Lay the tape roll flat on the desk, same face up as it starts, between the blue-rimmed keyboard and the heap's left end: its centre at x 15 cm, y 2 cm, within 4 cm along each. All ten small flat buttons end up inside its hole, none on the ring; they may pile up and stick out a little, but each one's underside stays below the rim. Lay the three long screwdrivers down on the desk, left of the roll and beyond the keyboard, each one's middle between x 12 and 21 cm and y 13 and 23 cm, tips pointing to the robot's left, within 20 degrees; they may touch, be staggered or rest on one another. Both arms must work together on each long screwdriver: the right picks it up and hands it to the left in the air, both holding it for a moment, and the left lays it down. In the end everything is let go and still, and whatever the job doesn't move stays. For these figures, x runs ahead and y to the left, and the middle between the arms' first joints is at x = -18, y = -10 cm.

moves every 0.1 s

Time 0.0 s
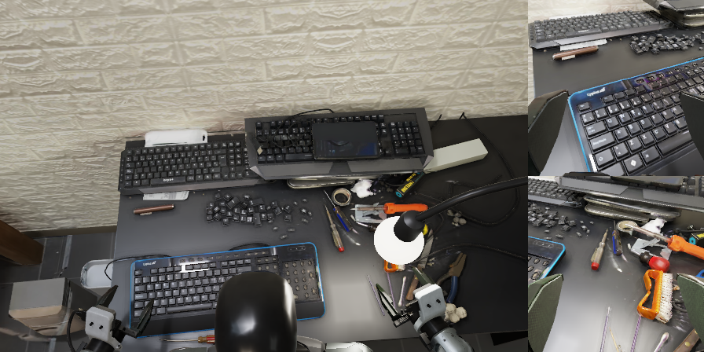C562 R564724309460527588591503540082e555725235 L426726301534525591594497466082e443735239

R496512506498496498460 L504499507497505504460
R491524511495491497460 L507499514494509508460
R481537523491491494460 L512499522490515512472
R473543531489493493474 L514500526488517514491e460474508
R466538540488503493486 L516500528487518515500e456467513
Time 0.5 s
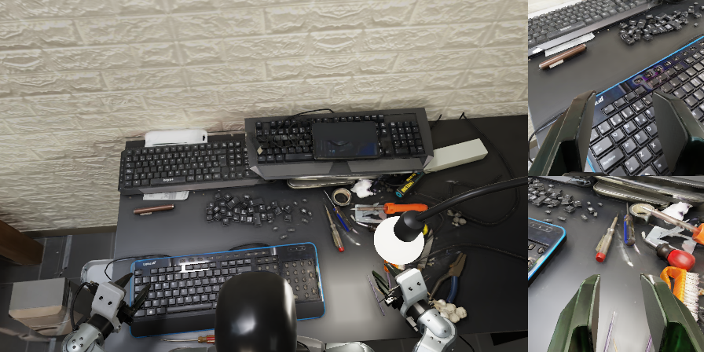C562 R559734316455535582588503548028e557727240 L429724308542539582587507452041e434730242

R462530543487511494495 L517501528486519513500
R462522540488515494500 L517500528487519513500
R466521536488516494500 L515500528487518514500
R473520526489514495500 L514501526486517514500
R479519519491511496500 L513502526486517513500
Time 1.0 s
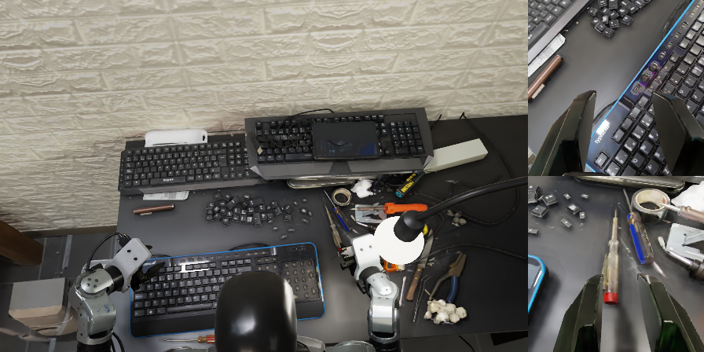C562 R543744335475552582596503528024e554735259 L438723322550567555563515424040e418712257

R489518508494506497500 L511502523487515511500
R495517504498502498500 L509503519489513509500
R499511501 L506504514491509507500
R497502503 L504504510493507505500e501471516
R497497503 L502504505495503503500e501481508
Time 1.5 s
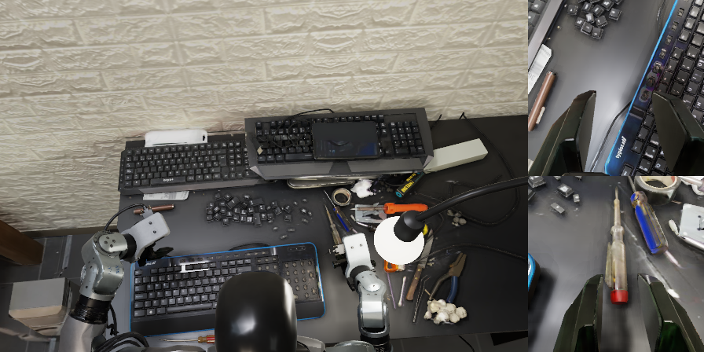C562 R542750336479556580597503524024e551736261 L441724329548580537547512412040e416698269

R498497502 L500502502497501501500
R498497502
R498497502 L499495503
R498497502 L499494503
R498497502 L499493503
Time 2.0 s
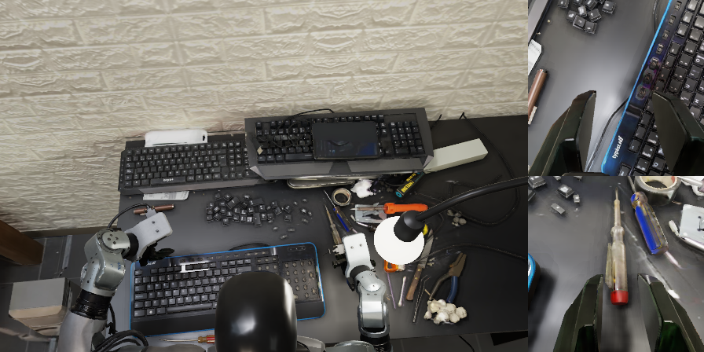C562 R542750336479556580597502524024e551736261 L442726329548581533546509412040e416696269

R498497502 L499493503
R498497502 L499493503
R498497502 L499492503
R498497502 L499492503
R498498502 L499492503
R498498501 L499493503
R499498501 L499493503
L499492503
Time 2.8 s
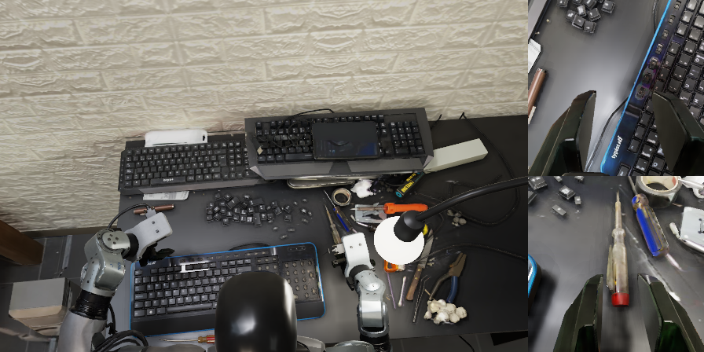C562 R541750337479555580597502524024e551736261 L442726329548581533546509412040e416696269

L499492503503499500500
L499492503503499499500
L499492504503499500500
L499492504503500500500
L499493503
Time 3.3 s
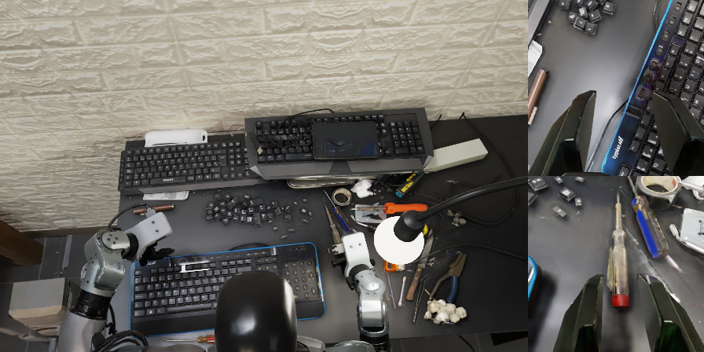C562 R541749337479555581597502524024e551736261 L442726329548581533546509412040e416696269

L499494503
L498493503
L498492503
L498493503
L498493503
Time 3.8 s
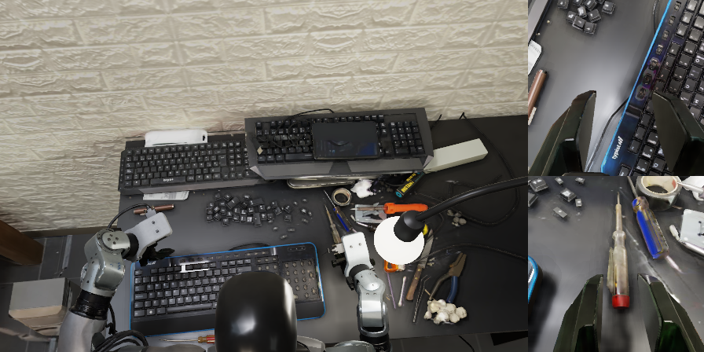C562 R541749337479555581597502524024e551736261 L442726329548581533546509411040e416696269

L498492504503499500500
R500507502 L498492503
R499513505 L499492504503499500500
R499517506 L499492504503499500500
R499517506499499500500 L499492503
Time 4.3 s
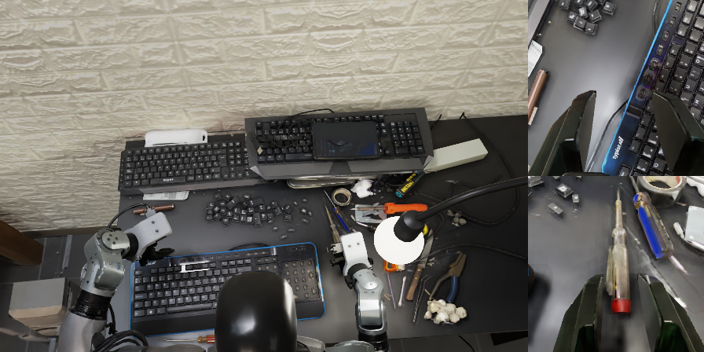C562 R541752338479555581597502525024e550736261 L442726329548581533546509412040e416696269

R500511503 L499493503
R500507501 L499493503
R500502500500500500476 L499493503
R500502500500500500476 L499493503
R500502499499500500487 L499493503
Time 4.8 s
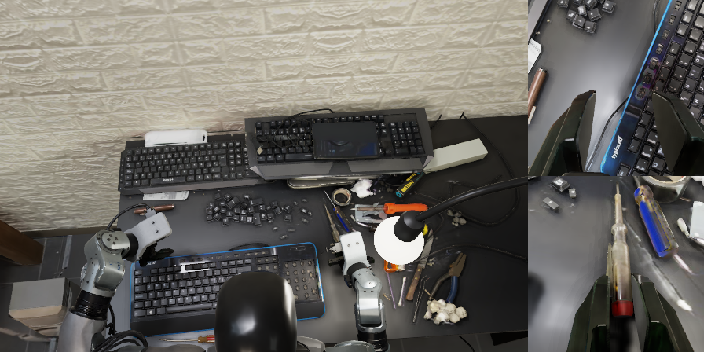C562 R541754339478555581597502525014e550736261 L442726329548581533546509412040e416696269

R500502499499500500487 L499492503
R500502499499500500487 L499492503
R500502499 L499492503
R500502499 L499492503
R498492499500499500490 L499492503
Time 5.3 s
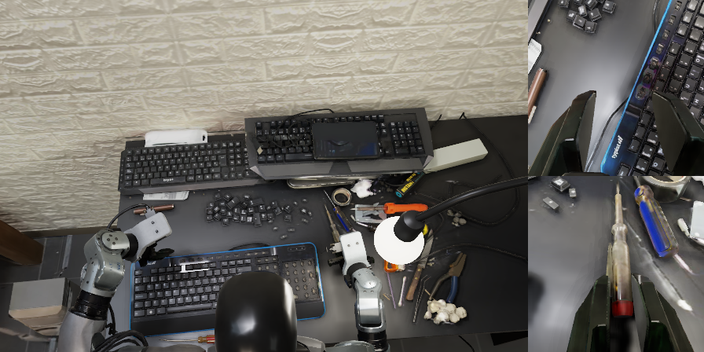C562 R541754339478555581597502525014e550736260 L442726329548581533546509412040e416696269

R496482498 L499492503
R481477495505494498490 L499492503
R468479492510490496490 L499492503
R460485492512484494490 L500494503
R461486496513482494490 L500495503
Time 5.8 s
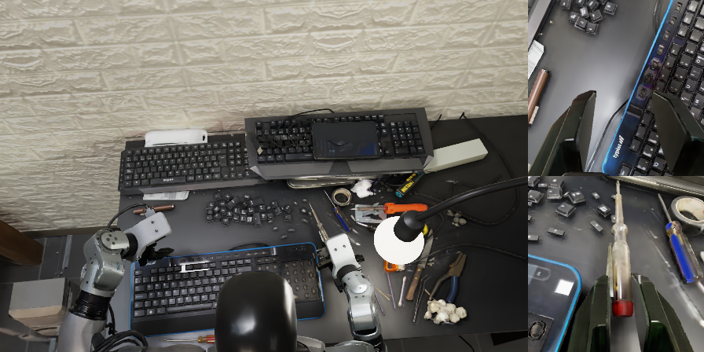C562 R531747337471548583593493537014e551736260 L442725329548581534546510412040e416696269

R466489499512481493490 L500495502
R468490500512481493490 L499496502
R469493499511481492490 L499496502
R470494499510481492490 L499495502
R470494499510481492490 L499496502
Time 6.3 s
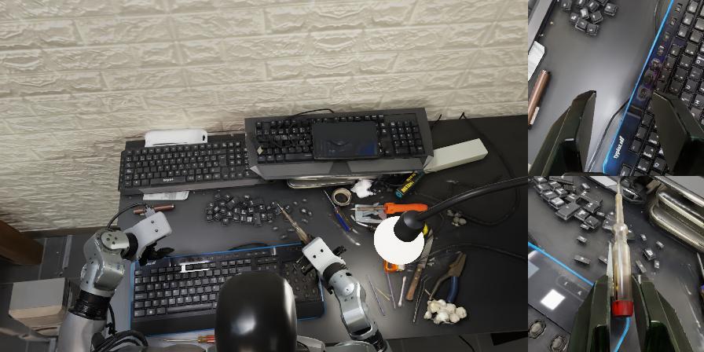C562 R518742337453539579577475558014e555734261 L442725329548581534546510412040e416696269

R471494499510481493490 L499496502
R471495499510482493490 L499496502
R471495499510482492490 L499496502
R471495499510482492490 L499495502
R472495499510481492490 L499495502
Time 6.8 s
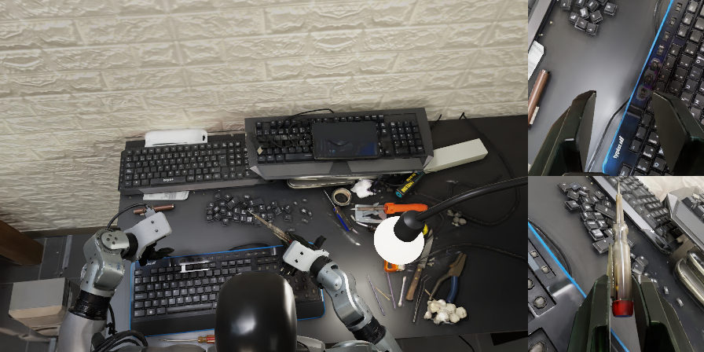C562 R505739338436533570555457571014e558732267 L442725329548581534546510412040e416696270

R473496499510482492490 L507495505501505503500
R473496498510482492490 L515495507501509506500
R473496498510482492490 L523499508500515510500
R474496499510482492490 L526507507497516513500
R474497499510482492490 L536506508497518514500
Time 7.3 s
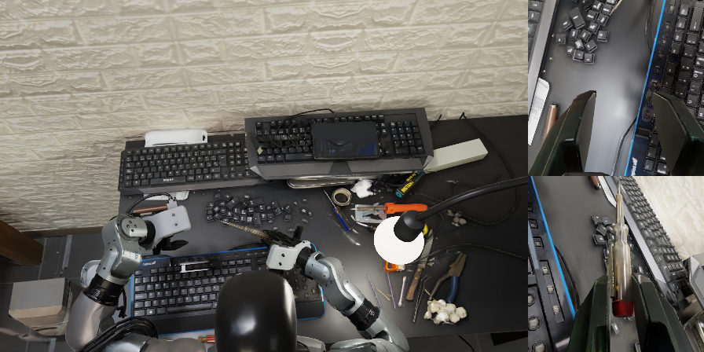C562 R492735337422531555529440574014e558729277 L453722333547584527526516405040e419696279

R474497499510482491490 L542507508497517515500
R475497500509483491490 L543507505498512511500
R477497500509483492490 L542506503499506508500
R481498500507486494490 L532504501499501504500e516492522
R484498500506489495490 L524501502e512490515
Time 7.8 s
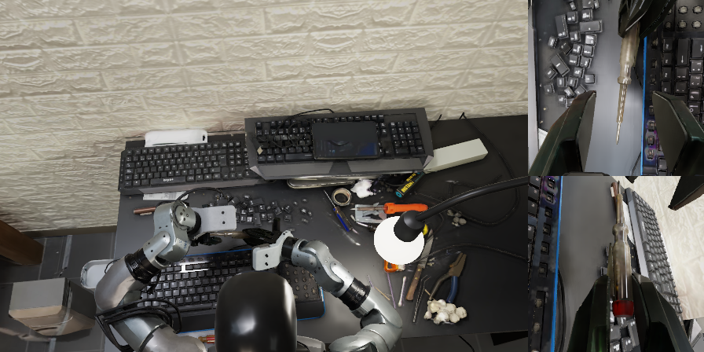C562 R482734337414534539503428569014e555726287 L471724334540590519509516402040e427696294

R487497501505492496490 L511501500
R489497502505492497490 L506500500
R494498502503495498490 L502496501
R497498502 L502495502
R500497502 L502494502
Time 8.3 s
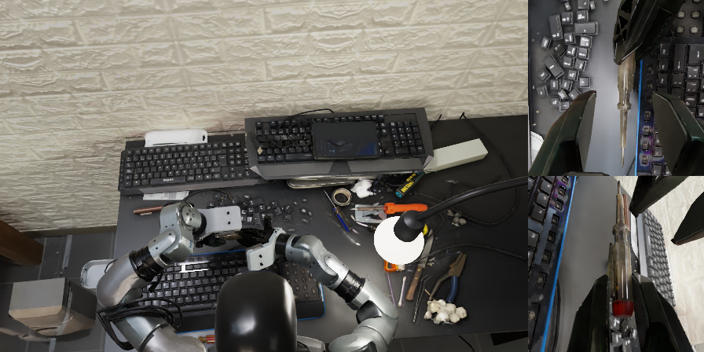C562 R478734336413536533494425566014e553725290 L472725334539591517510514402040e428695295

R500496503 L502494503
R500496504 L502495502
R500496504 L502495502
R500496503 L502495502
R501497503 L502495502
R500497503 L502494503
R500496503 L502495502
R500496503 L501497502
R501496503 L501498501
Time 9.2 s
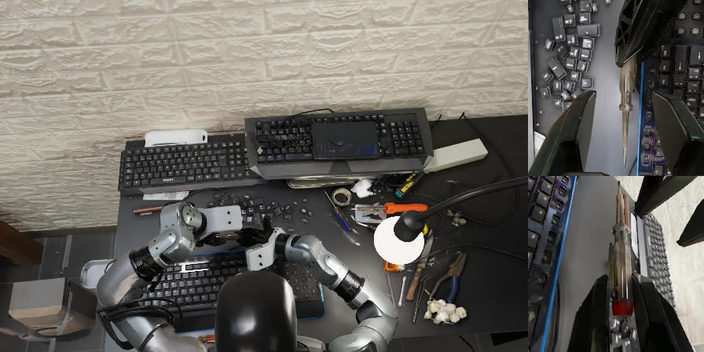C562 R478734336413536532493425566014e553725290 L473724334539590518510515402040e428695296

R501496503 L501498501
R500496503 L501498501
R500496503 L501498501
R501496503 L501498501
R501496503 L501498501
R500496503 L501498501
R500496503
R501496503
R501496503
R501496503
R501496503
R501496503
R501496503
R500497503
R500498502
hold
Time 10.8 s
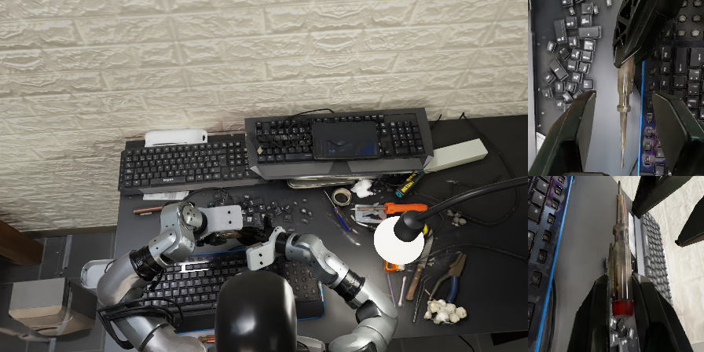C562 R478733337413536533494424565014e553725290 L473724334539590519510516402040e428695296

hold
hold
L499507501
L499515502
L499521502501499501500
L500522503
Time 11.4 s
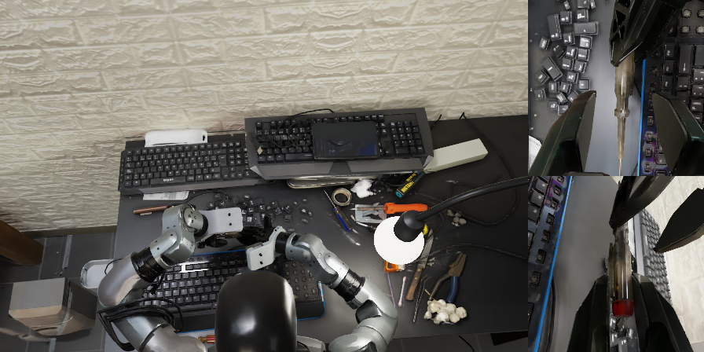C562 R478733337413535533494424565014e553725290 L473729335539590518511515402040e428697295

L500517502
L500514503
L499507503501500500491
L499504502501500500491
L498501502501499500494
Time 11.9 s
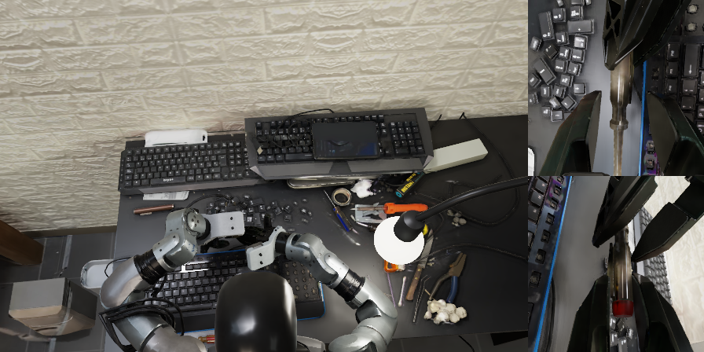C562 R478733337413535533494424565014e553725291 L473733335540590518510515402032e428700295

L498501501
L498501501
L498502501
L498502501500499501469
L498502501500499501469
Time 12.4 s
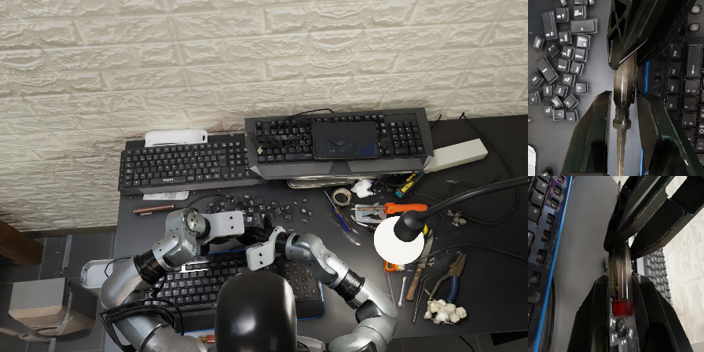C562 R478733337413536533494424565014e553725291 L473733335540590519511516402017e428700295

L498502500500500501483
L498502499500500501488
L498502499499500501488
L498502500499500501488
L498502499
L499502499
L499502499
L499502499
L499502499
L499502499
R500500500500500500515 L499502499
R500500500500500500515 L499502499
R500500500500500500512 L499502499
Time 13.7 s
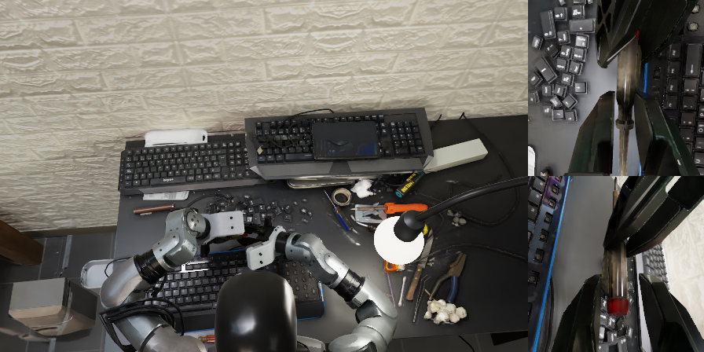C562 R478733337413535534495424565026e553725291 L473733335539590519511516402013e428700295

hold
L499502500
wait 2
L498501501
L498501501
R512496495499501500500
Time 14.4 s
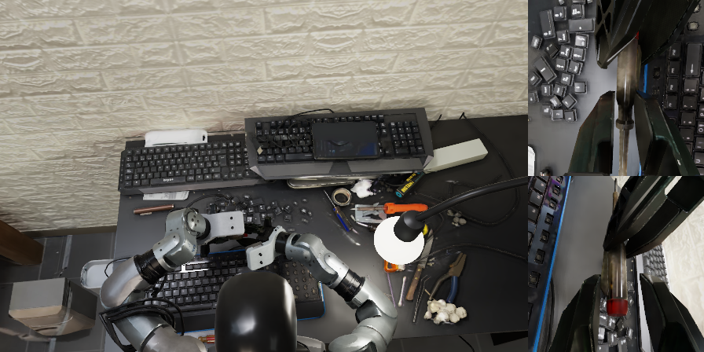C562 R478733337413535533494424565027e553725291 L473733335539590518511516402013e428700295

R525492492
R533491492495508502500 L484500501
R533493495491513503500 L470499502
R528497500488517504500 L454503510502499500490
R525501504488518503500 L449506517503501499490
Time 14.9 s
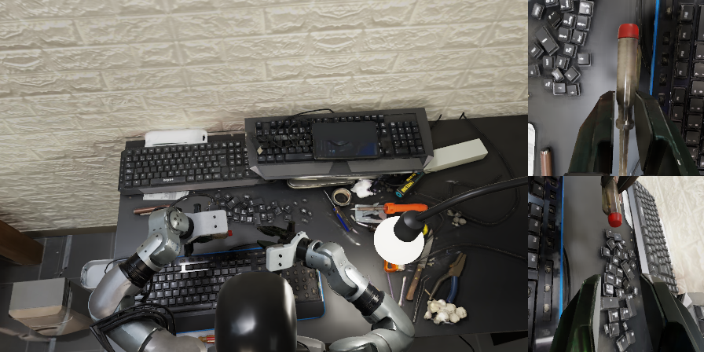C562 R491731336417538542505430572027e560725283 L464734336538591518512515402013e424699290

R522505506487519503500 L445511524504500499490
R522507506487520503500 L446513527504500499490
R521507506486520504500 L448515527504500500490
R522508506486520503500 L449517525503500500490
R522509506486520503500 L457520519
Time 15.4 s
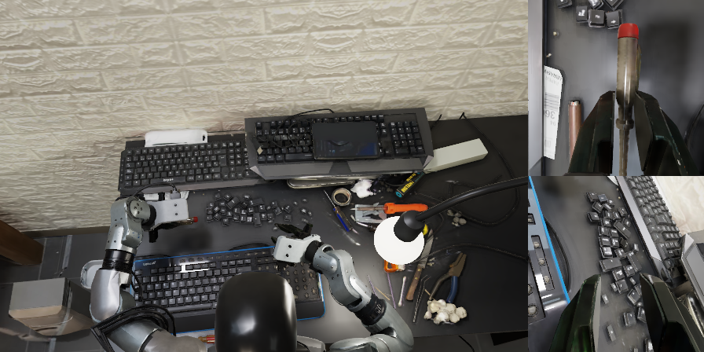C562 R500734339430543557529445578027e560727279 L442741347539589523513519403013e424702289

R523510505486520503500 L466521513502500501490
R524510505486520503500 L475524507
R526511505486520503500 L482525503
R528511506486520503500 L489522502
R529510506487520504500 L492519500
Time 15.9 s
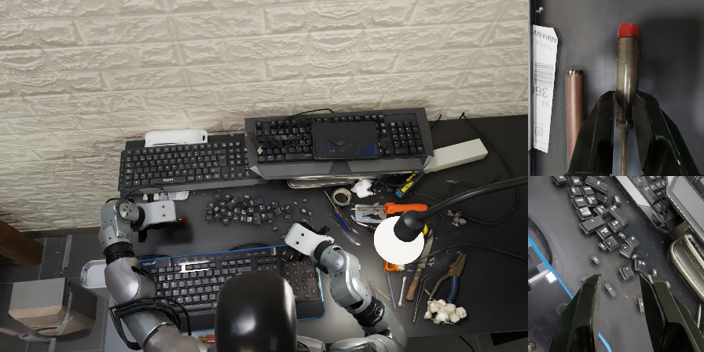C562 R511737342446553566555463575027e558729279 L432751351539589524513521403013e432705297

R532510507487520504500 L495511499
R535511508488520505500 L496505499
R543513511488520506500 L498500501
R549514512488520507500
R554514513490519508500
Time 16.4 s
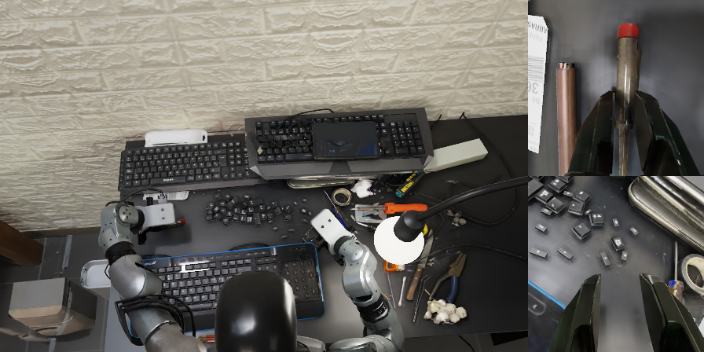C562 R529741347463560570579482558027e557729279 L431754351538589525513521403013e434705299

R556514514492517509500
R548512512495513507500
R539511510497510505500
R521514504498505503500
R510517501
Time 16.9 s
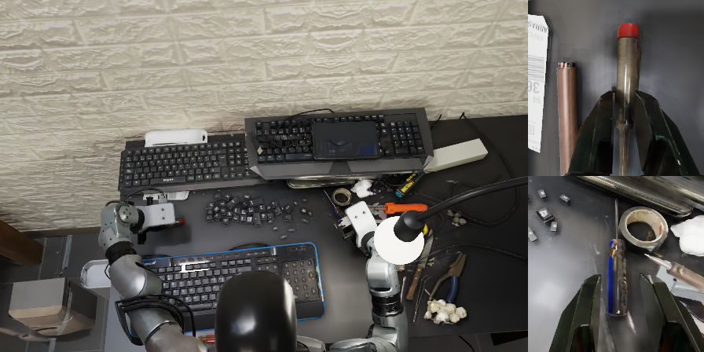C562 R546746351469561573589492544027e559729277 L431754351538589525513521403013e434705300

R502513499
R500507499
R500504498
R500504498
R500504498
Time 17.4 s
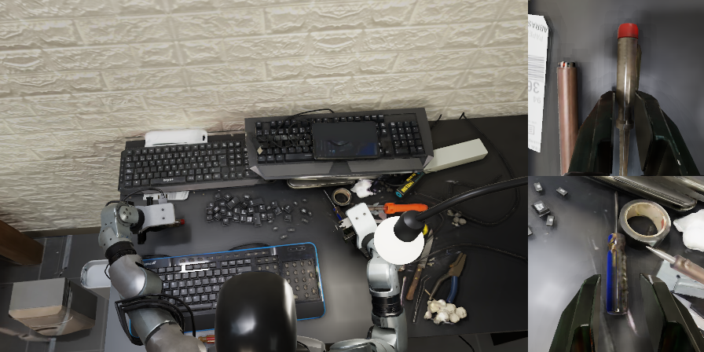C562 R546748351469561573589493545027e558729276 L431754351537589525513521403013e434705300

R500503498
R500503498
R500503498
R500503498
R500503498
R500503498
R499503498
R499502499
hold
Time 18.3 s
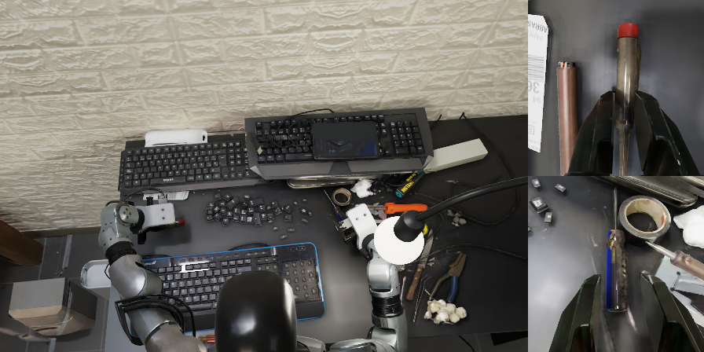C562 R546749351469562572589493544027e558730276 L431754351537589524513521403013e434705300

hold
hold
hold
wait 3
R499506502
R498512505
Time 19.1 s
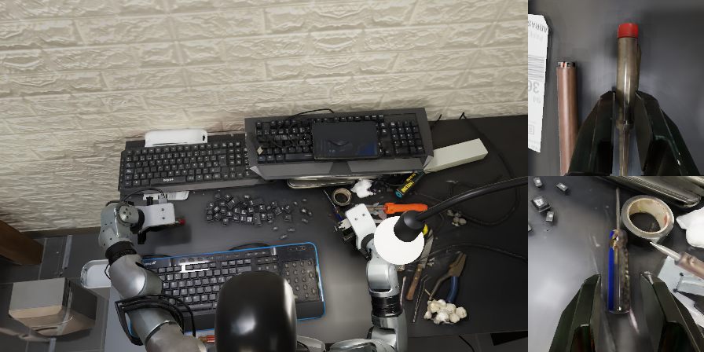C562 R546750351469562572589493545027e558730276 L431754351537589524513521403013e434705300

R497516506
R498516506
R498509505
R500504503
R500500502500499499473
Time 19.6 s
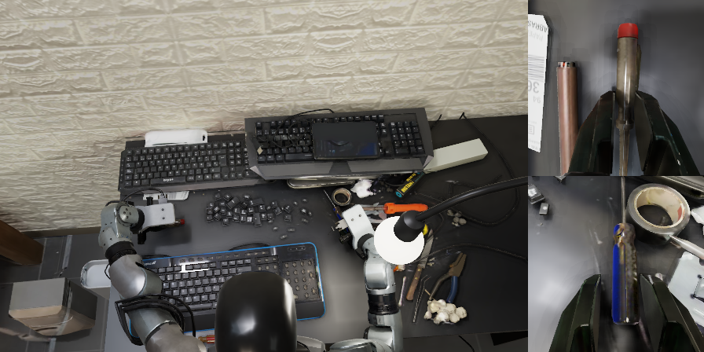C562 R545754353468562572589494545023e557731276 L431754351537589524513521403013e434705300

R501500501500500499473
R501500501500500499482
R501500501500500499483
R501500500500500499483
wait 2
R499490499501499499490
R496480498
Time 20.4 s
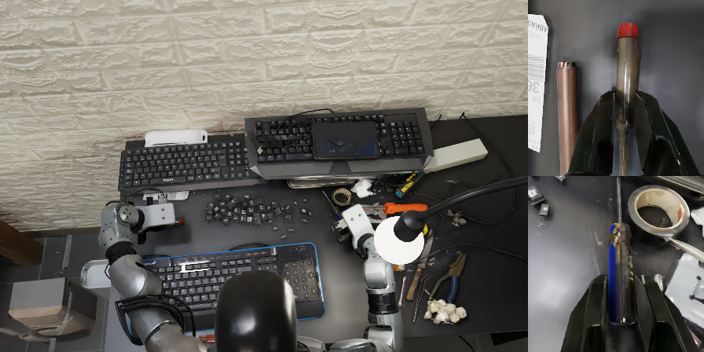C562 R544753352468562571589494546018e557731276 L431754351537589524513521403013e434705300

R479474491506493500490 L500500500500500500514
R465475486510488501490 L500500500500500500507
R457481485513483499490
R456484488513481496490
R458486491514481494490
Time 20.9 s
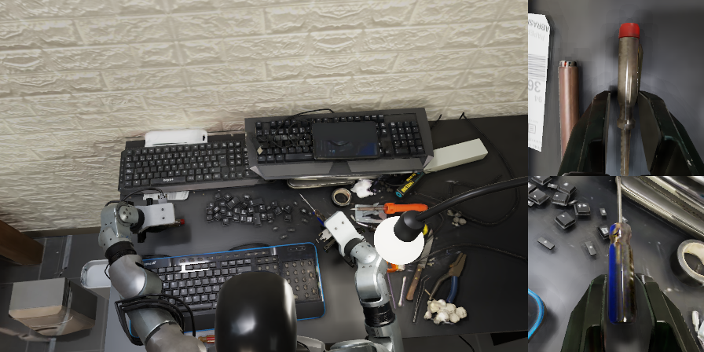C562 R532746348456554572580486559018e557732273 L431754351537589525513522403019e434705300

R460488493514481493490
R462490493514481492490 L501488500
R462490492514481492490 L501476499
R463490492514482492490 L512463495501500499521
R463490492514482492490 L527457492502501498521
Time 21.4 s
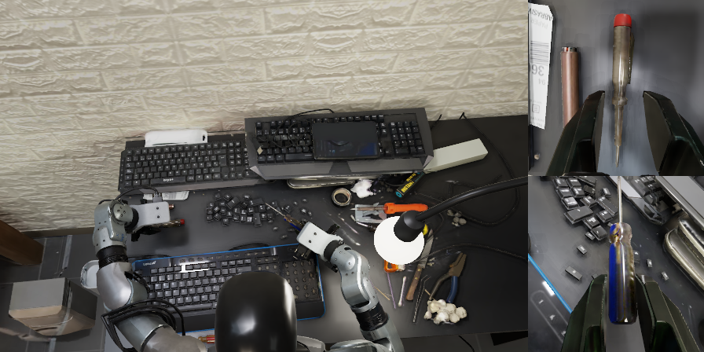C562 R514741344441545566556464575018e557732273 L429747348534591523514519403033e428703293

R463490493514481492490 L547455487501503496512
R462490492514481492490 L553456481500503496500
R463491492513482493490 L554457476500502497500
R464493492513482492490 L554457474500502497500
R464493493513482492490 L556462478500502498500
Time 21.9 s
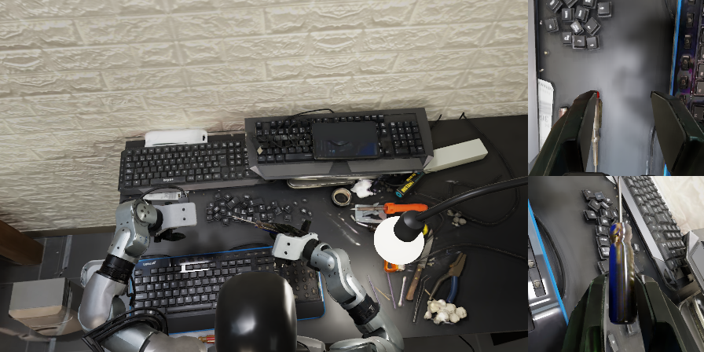C562 R499737342429540557532446578018e556730278 L448732340537591519511517402039e421697286

R464494492513482492490 L557468481
R465494492512483492490 L553481488e512489519
R465495491512483493490 L546491493e515492521
R470495493510485494490 L533499497
R475497494508487495490 L524500499
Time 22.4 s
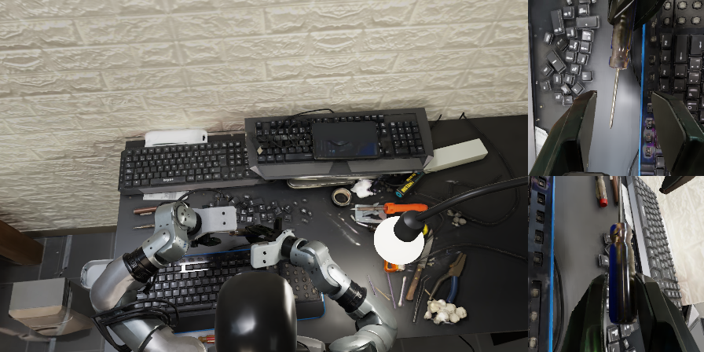C562 R483734338419539544503429570018e553728286 L470725334538591517509515402039e427693294

R481497496507490496490 L511497502
R484497497506492497490 L506495503
R490498498504495498490 L502494504
R495498500 L502494504503500498500
R498498501 L502494504503500498500
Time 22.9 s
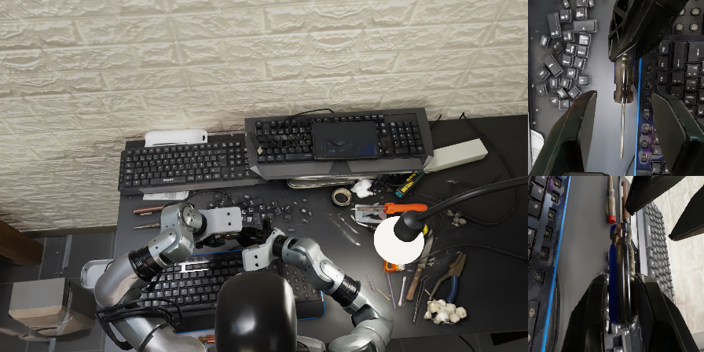C562 R478733337417540538494425566018e551727289 L472726333537591517510514402039e428694295

R499497502 L502494504503500498500
R499497502 L502493504503500498500
R499497502 L502494504503500499500
R499497502 L502494504503500499500
R499497502 L502494504
R499497502 L502494504503500499500
R500498501 L502494504503500498500
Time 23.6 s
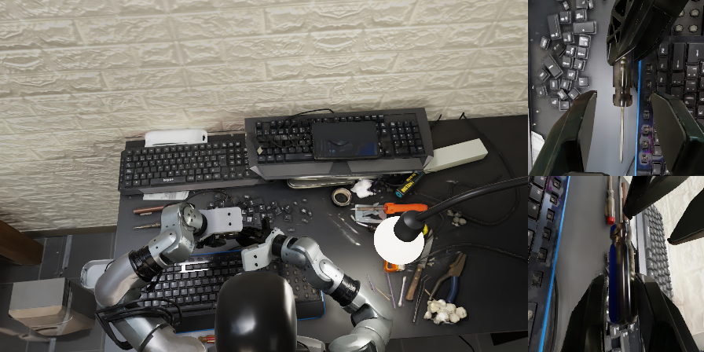C562 R478733337417540538494425566018e551727290 L472725333538591517510514402039e428694295

L501494504
L501494503
L501496503
L501496502
L501496503
L501496502
L501496503
L501496502
L501496502
L501496502
L501496502
L501496503
L501496503
L501496503
L501496502
L501503503
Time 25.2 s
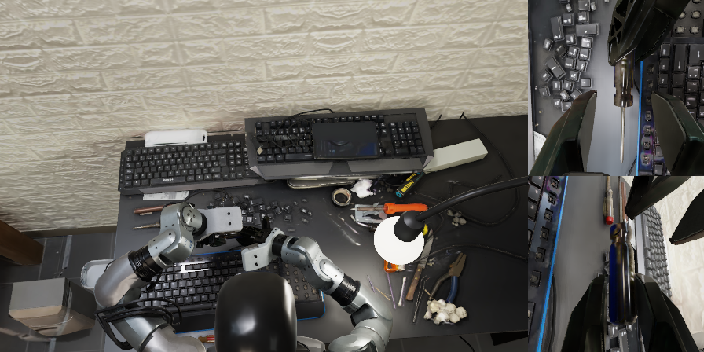C562 R478733337417540539494425565018e551727290 L473725334538591518510516402039e428694295

L501511503
L501516504501499499500
L501517505502498499500
L501513504
L501509504
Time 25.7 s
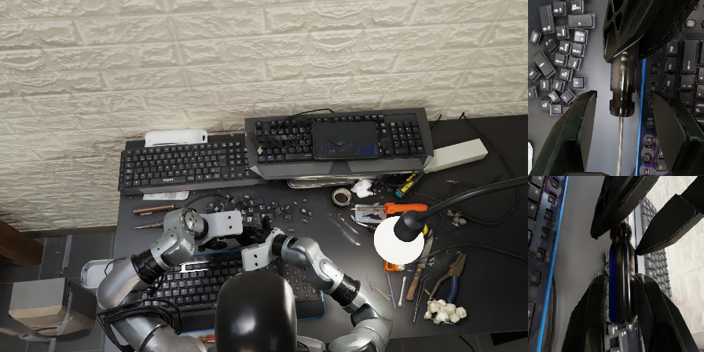C562 R478733337417540539494425565018e551727290 L472732334538591518512514402039e428698295

L502502503503500500492
L502500502502500500492
L500499502502500500494
L500499502
L500498502
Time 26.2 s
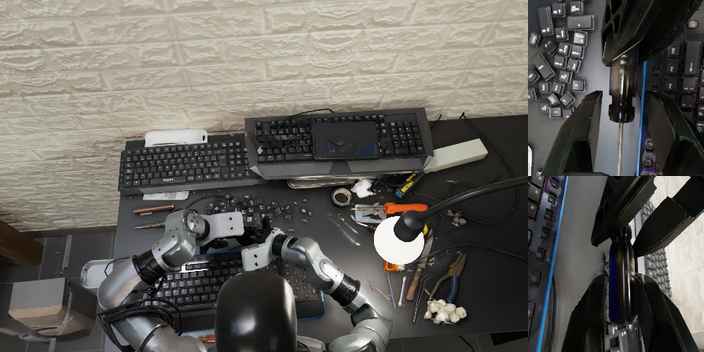C562 R478733337417540539494425565018e551727290 L473734335539590519512515402031e428699295

L500498502
L500498502
L500498502501500500469
L500498502501500500469
L500498501501500500483
